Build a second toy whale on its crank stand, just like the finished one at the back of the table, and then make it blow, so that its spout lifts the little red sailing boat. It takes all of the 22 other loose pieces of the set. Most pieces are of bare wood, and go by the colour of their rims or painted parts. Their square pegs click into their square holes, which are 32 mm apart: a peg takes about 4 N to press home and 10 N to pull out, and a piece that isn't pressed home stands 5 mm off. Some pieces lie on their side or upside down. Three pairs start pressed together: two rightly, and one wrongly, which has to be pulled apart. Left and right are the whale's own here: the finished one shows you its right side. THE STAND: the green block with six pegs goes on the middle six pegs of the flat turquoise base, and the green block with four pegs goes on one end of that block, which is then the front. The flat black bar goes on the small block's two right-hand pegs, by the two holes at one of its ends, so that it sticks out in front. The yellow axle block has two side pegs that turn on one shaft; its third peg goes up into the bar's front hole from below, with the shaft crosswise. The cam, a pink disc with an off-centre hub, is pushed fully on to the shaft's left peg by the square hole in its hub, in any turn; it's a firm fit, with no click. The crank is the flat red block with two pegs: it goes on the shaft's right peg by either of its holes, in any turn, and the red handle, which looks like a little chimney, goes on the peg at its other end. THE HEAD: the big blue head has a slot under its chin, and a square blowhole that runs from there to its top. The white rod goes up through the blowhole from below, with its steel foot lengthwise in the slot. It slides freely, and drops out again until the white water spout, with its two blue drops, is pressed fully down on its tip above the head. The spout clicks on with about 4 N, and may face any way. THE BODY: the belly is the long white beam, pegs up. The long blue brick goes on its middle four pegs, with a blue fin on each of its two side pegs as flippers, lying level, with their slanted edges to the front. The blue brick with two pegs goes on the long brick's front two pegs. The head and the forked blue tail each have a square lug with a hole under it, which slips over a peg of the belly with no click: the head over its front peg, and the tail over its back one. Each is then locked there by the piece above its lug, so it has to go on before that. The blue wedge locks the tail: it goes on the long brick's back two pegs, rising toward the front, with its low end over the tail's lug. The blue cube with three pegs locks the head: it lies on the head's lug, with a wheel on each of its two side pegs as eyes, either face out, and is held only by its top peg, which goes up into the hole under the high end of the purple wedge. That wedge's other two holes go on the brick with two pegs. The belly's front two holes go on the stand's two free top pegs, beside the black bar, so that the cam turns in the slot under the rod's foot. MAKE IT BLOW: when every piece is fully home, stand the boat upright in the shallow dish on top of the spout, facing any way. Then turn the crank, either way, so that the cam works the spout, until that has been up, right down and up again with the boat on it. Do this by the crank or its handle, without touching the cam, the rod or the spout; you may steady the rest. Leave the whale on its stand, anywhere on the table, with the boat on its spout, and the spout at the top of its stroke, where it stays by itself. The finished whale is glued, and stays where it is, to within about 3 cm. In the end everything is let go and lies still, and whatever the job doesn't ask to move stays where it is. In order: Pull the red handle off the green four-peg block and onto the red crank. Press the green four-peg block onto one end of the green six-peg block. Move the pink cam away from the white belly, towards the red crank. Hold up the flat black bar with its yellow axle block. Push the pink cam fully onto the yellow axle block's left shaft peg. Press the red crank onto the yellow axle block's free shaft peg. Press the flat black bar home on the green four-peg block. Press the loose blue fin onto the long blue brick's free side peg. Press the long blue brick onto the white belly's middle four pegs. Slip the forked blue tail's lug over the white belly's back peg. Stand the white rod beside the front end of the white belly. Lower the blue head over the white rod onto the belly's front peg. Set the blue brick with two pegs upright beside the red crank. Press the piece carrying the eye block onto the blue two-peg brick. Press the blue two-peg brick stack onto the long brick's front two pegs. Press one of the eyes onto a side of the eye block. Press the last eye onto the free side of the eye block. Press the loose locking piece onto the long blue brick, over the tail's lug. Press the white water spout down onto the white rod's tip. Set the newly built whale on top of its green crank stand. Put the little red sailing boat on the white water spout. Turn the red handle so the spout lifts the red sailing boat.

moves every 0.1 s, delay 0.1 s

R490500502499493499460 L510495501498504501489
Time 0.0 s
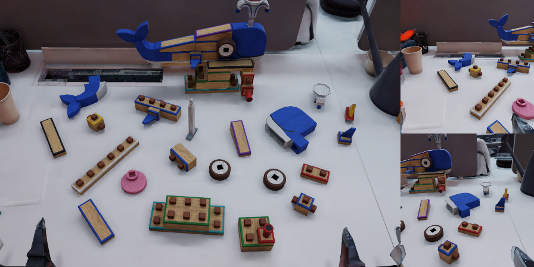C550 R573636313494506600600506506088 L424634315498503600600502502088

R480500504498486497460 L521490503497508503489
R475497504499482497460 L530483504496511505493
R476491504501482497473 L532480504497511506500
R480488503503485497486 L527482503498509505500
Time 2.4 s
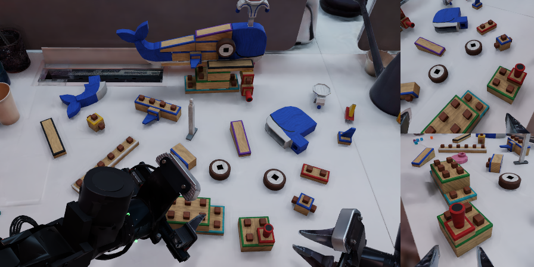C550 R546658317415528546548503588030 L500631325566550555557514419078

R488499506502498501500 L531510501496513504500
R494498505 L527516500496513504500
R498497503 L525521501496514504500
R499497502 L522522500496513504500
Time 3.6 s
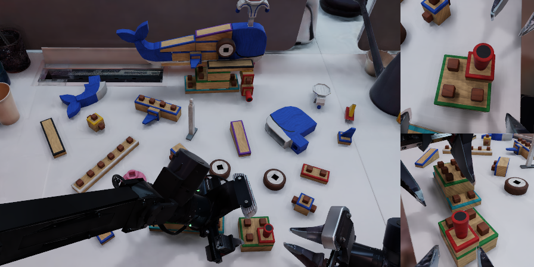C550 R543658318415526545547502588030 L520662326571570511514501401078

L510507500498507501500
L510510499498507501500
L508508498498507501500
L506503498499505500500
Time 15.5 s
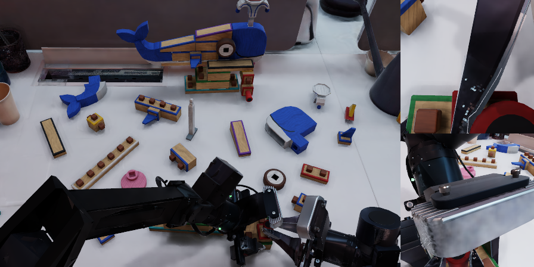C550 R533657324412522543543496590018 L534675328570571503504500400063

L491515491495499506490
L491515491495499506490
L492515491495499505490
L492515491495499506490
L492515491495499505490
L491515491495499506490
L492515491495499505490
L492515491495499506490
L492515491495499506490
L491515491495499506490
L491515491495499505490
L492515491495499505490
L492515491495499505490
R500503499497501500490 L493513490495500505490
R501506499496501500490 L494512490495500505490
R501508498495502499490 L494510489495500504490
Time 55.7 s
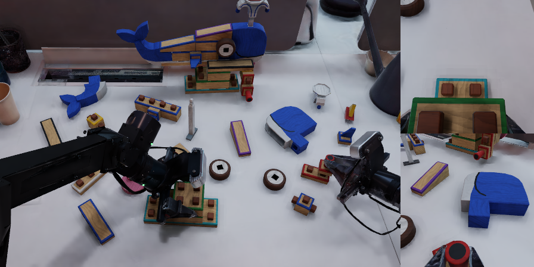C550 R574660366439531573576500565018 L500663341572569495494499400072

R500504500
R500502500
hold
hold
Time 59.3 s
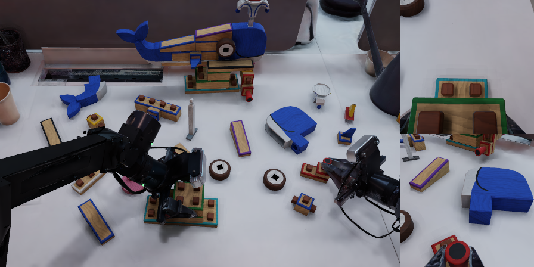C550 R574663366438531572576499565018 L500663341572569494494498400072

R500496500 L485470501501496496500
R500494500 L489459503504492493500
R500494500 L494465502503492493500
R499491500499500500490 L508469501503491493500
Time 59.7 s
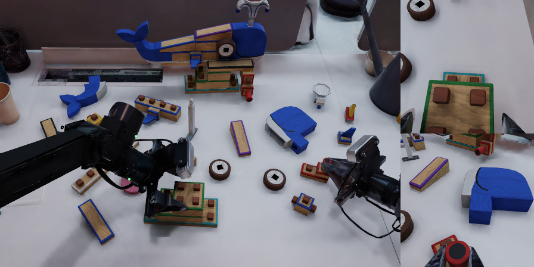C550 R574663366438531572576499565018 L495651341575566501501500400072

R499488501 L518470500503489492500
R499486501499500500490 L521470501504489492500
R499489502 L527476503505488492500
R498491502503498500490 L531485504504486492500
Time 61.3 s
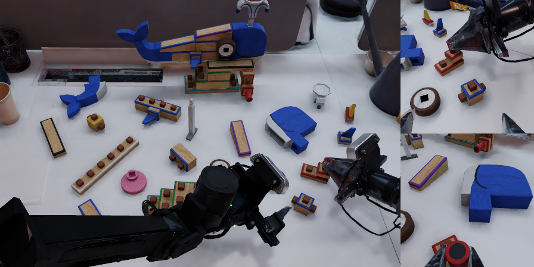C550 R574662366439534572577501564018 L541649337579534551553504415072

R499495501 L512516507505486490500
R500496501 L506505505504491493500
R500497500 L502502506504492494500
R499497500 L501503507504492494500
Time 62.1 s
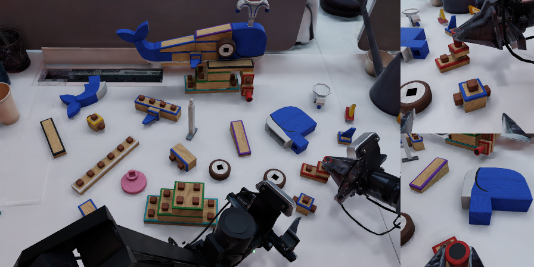C550 R573662366439533572576501565018 L545661338572524565566503425072

L500497505502495496500
L501500505502495496500
L501500504503495496500
L500500504503495496500
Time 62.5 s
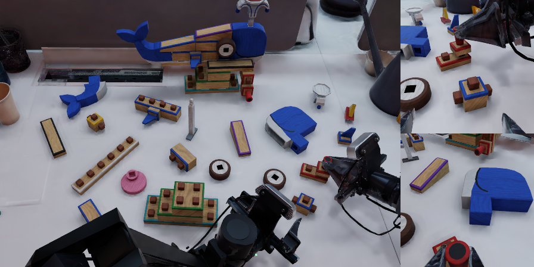C550 R573662366439532572576501565018 L546663338571522567568502427072

L500496504502496496500
L499494505502497497500
L499492505502497497500
L499492505502497498500
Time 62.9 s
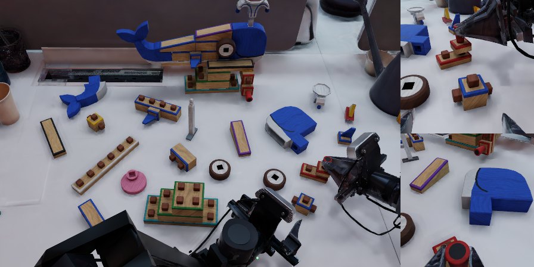C550 R573662366439532572576501565018 L546664338571521568569501428072

L498493505502497498500
L498494504502497498500
L499495503
L499497502
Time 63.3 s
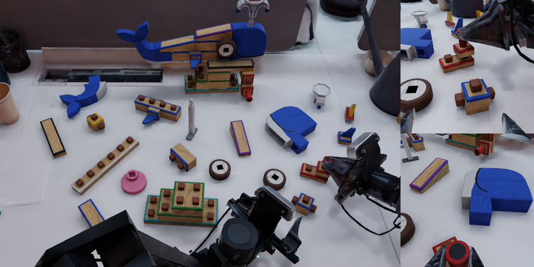C550 R573662366439532572576501565018 L546663339569519570571501429072

hold
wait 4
R500497500
R500495500
R501492499502499502490
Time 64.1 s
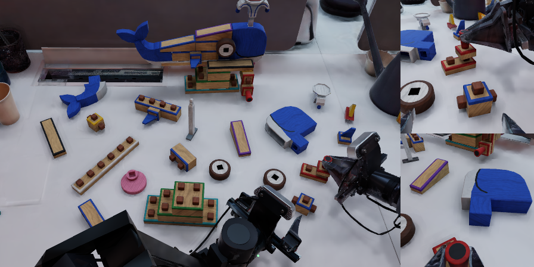C550 R573660366439532572576500565018 L546662339569518570571501430072

R502491498503498505490
R502495498502498504490
R501503499
R500508499
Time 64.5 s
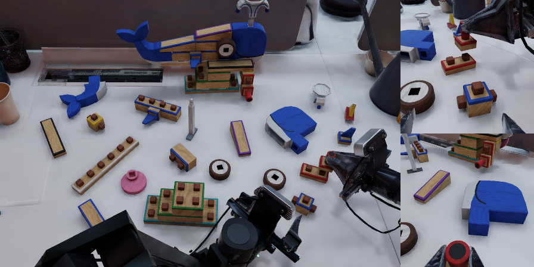C550 R574657366436527572575500566018 L546662339569518570571501430072

R500508499
R500506499
R499505499
R499505499
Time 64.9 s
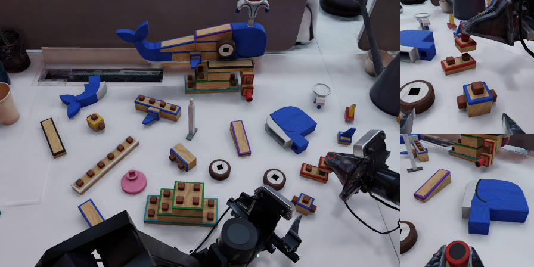C550 R574658366436527572575500566018 L546662339569518570571501430072

R500505499
R500505499
R500504499
R500503499
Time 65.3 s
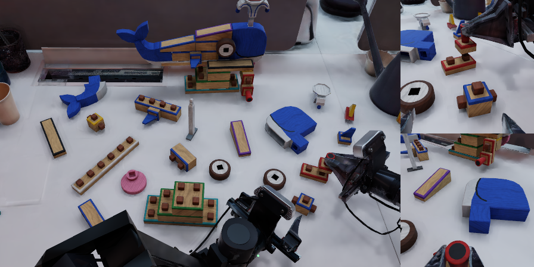C550 R574659366436527572575501566018 L546662339569518570571501430072

R500502499
hold
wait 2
R500503499
R500505498
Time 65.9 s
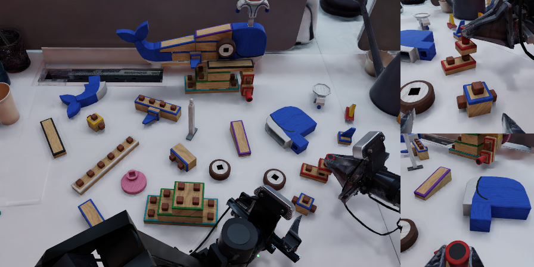C550 R574659366436527572575502566018 L546662339569518570571501430072

R500504499
R500502500
hold
R500501500
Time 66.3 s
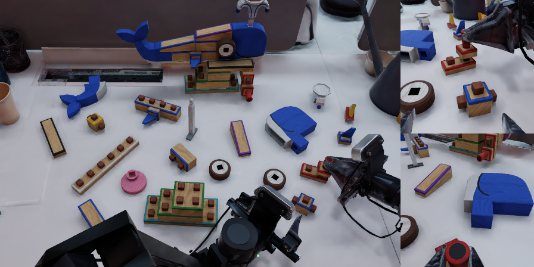C550 R574661365436528572575502566018 L546662339569518570571501430072

R500502500
R500502500
R500503500
R500505501
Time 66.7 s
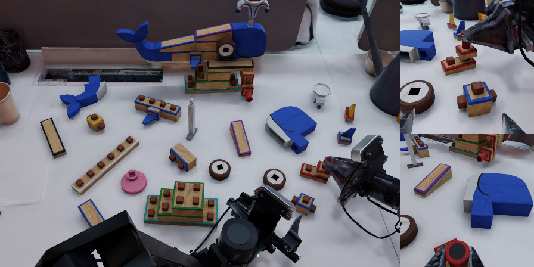C550 R574661365436527572575501566018 L546662339569518570571501430072

R500505501
R501503502
R501502501
R502502501
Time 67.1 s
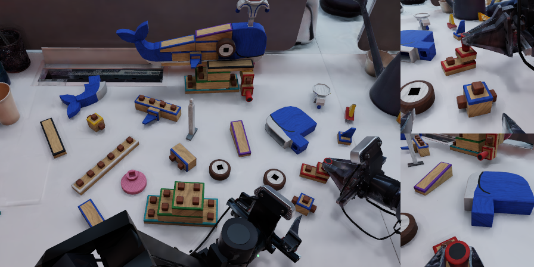C550 R574662366435527571574501567018 L546662339569518570571501430072

R502502501
R501502501
R501502501
R501502501
R502502501
R502502501
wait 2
R501508499497501500490
R501515497495501500490
R501519496494502500490
R501520495492503501490
R502521494492503501490
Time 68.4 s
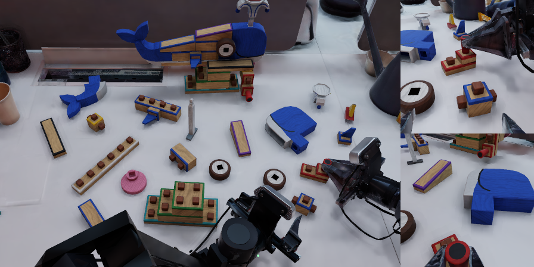C550 R574664366435527571574502567018 L546662339569518570571501430072

R502523494490504501490
R502522494490504500490
R502522494490504500490
R502510497496502500490
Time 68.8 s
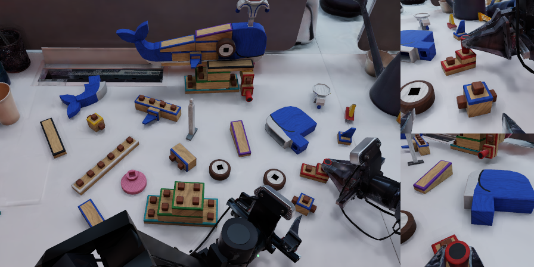C550 R574664366435527571574502567018 L546662339569518570571501430072

R501497501501501499490
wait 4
R500501500500500499514
R500501500500500500507
hold
R497496499
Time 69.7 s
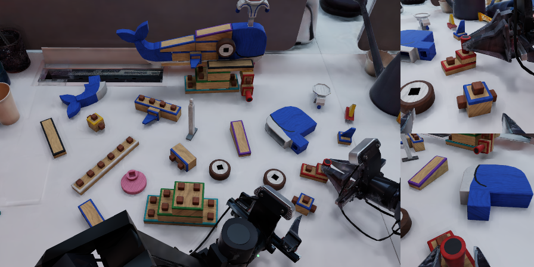C550 R575665366437529572576502565025 L546662339569518570571501430072

R497496499502497501500
R498496499
R499497500
R507495492 L493494494500500502500
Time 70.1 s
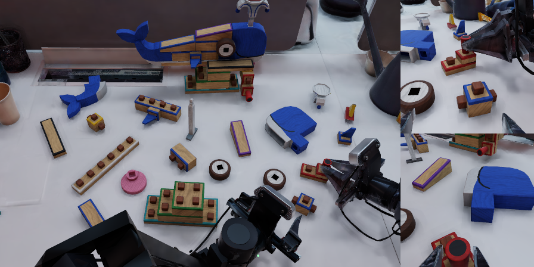C550 R574664366435528571574502567024 L546662339569518570571501430072

R514492484 L486489489499500503500
R515489480496504498500 L484475491499501506500
R510488482493506497500 L485467496500501509500
R507490485491508496500 L486469499500501510500
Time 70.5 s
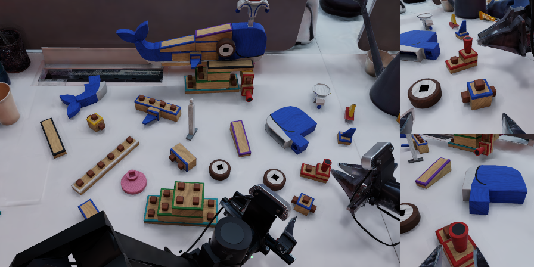C550 R578660360438530572576503564024 L541653336568523570571505429072

R508494486490509496500 L482475501498501512500
R507493485489510496500 L479477502497502513500
R507491485489510495500 L477474503497502512500
R506491485488511495500 L472480505497502511500
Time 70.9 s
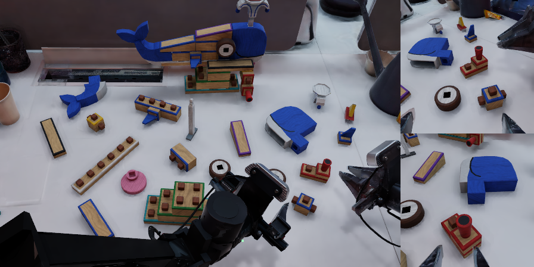C550 R581656355448542575583505555024 L533642338565532569569512429072

R504492484488511496500 L467488505496503511500
R503492484488511496500 L464493505496503511500
R503491484488511496500 L462499505496503511500
R503491484488510496500 L462502506495503510500
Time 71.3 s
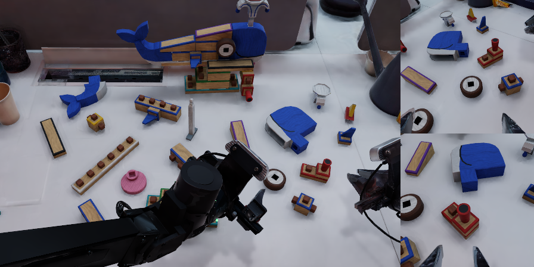C550 R582652350461554574590506544024 L520636341561542567567518428072

R504489485488510496500 L463505505495504509500
R503494490491507498500 L476505501497503506500
R503494490492508498500 L476504501496503506500
R503492487490509497500 L471504502495504506500
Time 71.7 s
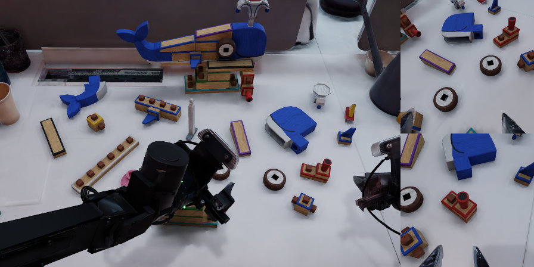C550 R583649346470564571594507534024 L509637342560550563563519425072

R503486486490510495500 L462503506495503506500
R503491490493507497500 L476502503497503504500
R503494489492508497500 L477504500496504504500
R504491487490509497500 L472504501495504505500
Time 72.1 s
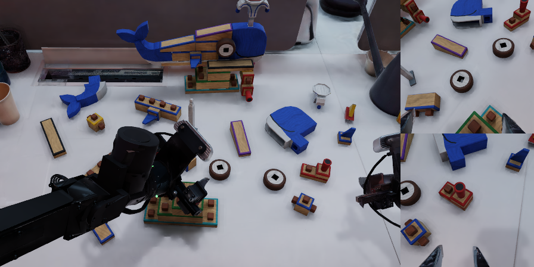C550 R583645342479571567597505525024 L498637345558556559560519423072

R504486485490510496500 L462502505494503505500
R503491489493507497500 L476501502496503504500
R502495489493507497500 L478501501496504502500
R503493489493507497500 L473501502495505502500
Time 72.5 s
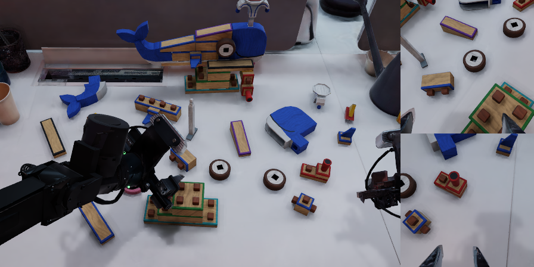C550 R584641338487578561599503517024 L487638347556562555558518421072

R504490488492508496500 L463500505495503503500
R503493491494506497500 L478499501496503502500
R502498494497504499500 L479503500496504501500
R502500497 L474506502495505500500
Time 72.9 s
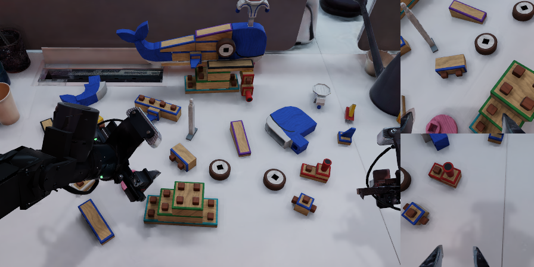C550 R584638336493582557599501511024 L475638349556565551556515419072

R502499498 L464510505494503501500
R502499498 L479508501495503501500
R501499498 L485515499495504500500
R501500498 L484522500494505499500
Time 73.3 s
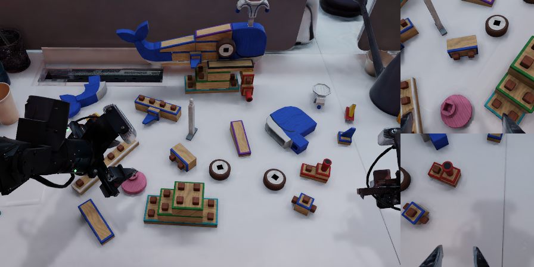C550 R584638336494582557600501510024 L465641352556568547555512417072

L476529502493503499500
L486520499495503499500
L493522498496503498500
L496529498496503497500
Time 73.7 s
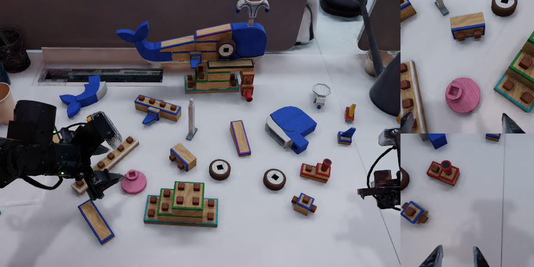C550 R585638336494582557600500509024 L457649353556571543554508416072

L493534499495503497500
L495522499496502497500
L500516500498502497500
L502516500498502497500
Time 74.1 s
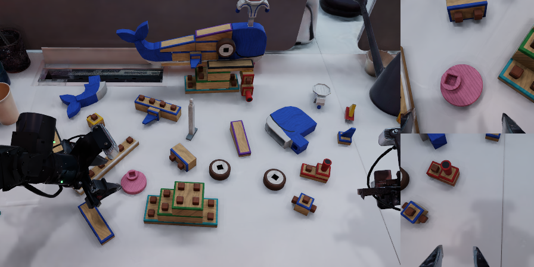C550 R585638336494582557600500509024 L454659354557572540554504416072

L502517500497502497500
L502514499497502497500
L502509499498502497500
L504507499499502497500
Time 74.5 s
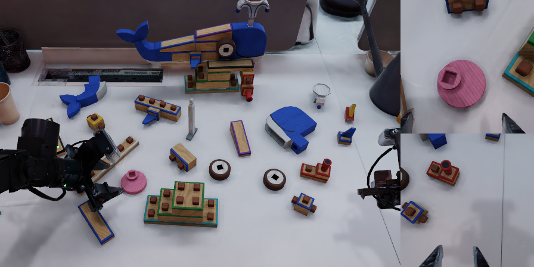C550 R585638335494582557600500509024 L454665355559572538553501415072

L506506499
L507507499
L507507499
L508507499
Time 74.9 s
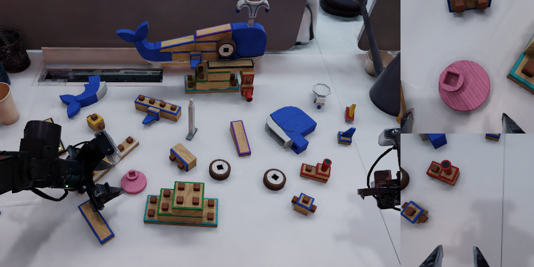C550 R585638335494582557600500509024 L455667356559571538553502415072

L506505498
L503504498
L502502497
L502502497
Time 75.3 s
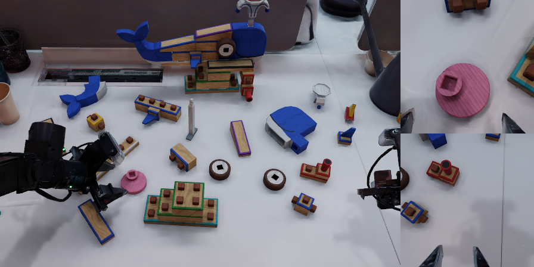C550 R585638335494582557600500509024 L456668356559571538552501415072

L502501497
L503501497
L502501497
L502501497
L501501498
hold
